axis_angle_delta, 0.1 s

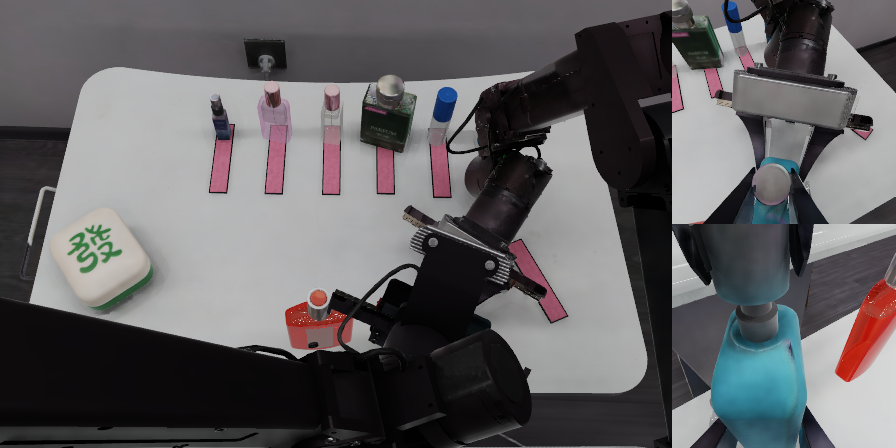R 212 -118 56, -76 54 -36, 58 82 1, 34. L 197 -109 148, 74 -34 -58, -42 -91 -1, 20. Camera -5 -5 691, 45 -1 -89, 0 -100 1

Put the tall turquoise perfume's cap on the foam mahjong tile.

right position: 0.8 -0.9 -2.7; rotation: -0.11 -0.91 0.40 7.3; gripper: 2.2
left position: 0.6 -0.1 3.5; rotation: -0.64 -0.61 0.47 4.4; gripper: 0.8
